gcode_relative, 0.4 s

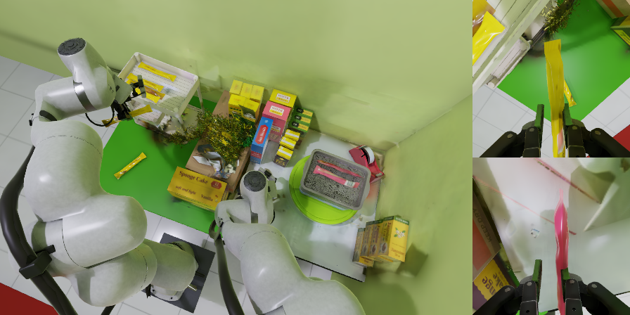R 322 39 62, 2 -1 -100, -29 -96 0, 27. L 427 575 308, 2 1 -100, -76 -65 -2, 27. Camera 107 26 1134, 33 12 -93, 34 -94 0

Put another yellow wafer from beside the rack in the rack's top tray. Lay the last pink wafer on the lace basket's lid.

T1 G91 G1 X0.1 Y-0.8 Z-0.3 A0.0 B0.0 C0.0 S26.7
T2 G91 G1 X55.2 Y10.1 Z5.8 A0.3 B0.0 C-12.1 S26.1
